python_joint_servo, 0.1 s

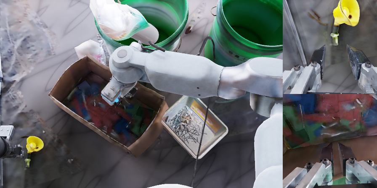R joints -8 65 -56 79 -25 -17 -65, 461 -44 139, 9 9 -99, 77 63 13, 10. L joints -27 -41 125 -93 -123 20 -16, 337 350 103, 0 0 -100, -21 -98 0, 33. Camera 103 -26 1188, 31 -7 -95, -24 -97 0
right.servo_j([-0.143, 1.128, -0.980, 1.384, -0.443, -0.300, -1.133])
right.gripper.move(0.010)
left.servo_j([-0.478, -0.723, 2.174, -1.615, -2.151, 0.342, -0.279])
left.gripper.move(0.033)

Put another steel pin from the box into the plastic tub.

right.servo_j([-0.154, 1.192, -0.985, 1.280, -0.446, -0.265, -1.102])
left.gripper.move(0.032)
